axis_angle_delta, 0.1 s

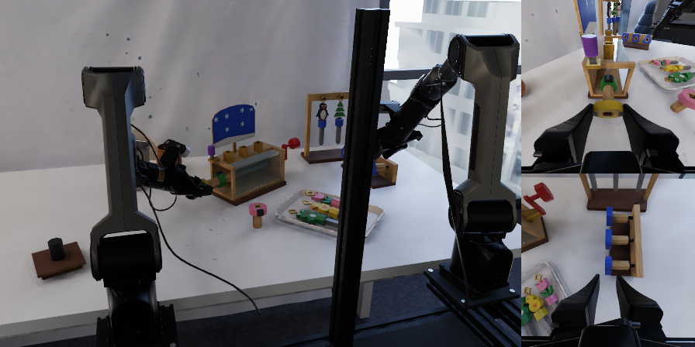R 433 -332 109, 50 16 -85, 15 -98 -10, 26. L 431 155 61, 46 -75 -47, -86 -52 -1, 49. Camera -578 232 528, 90 -20 -40, -22 -98 0

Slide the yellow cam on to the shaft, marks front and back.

right position: 0.0 0.0 0.0; gripper: 2.7
left position: 0.2 -0.3 0.0; rotation: -0.95 0.27 -0.15 0.5; gripper: 0.6
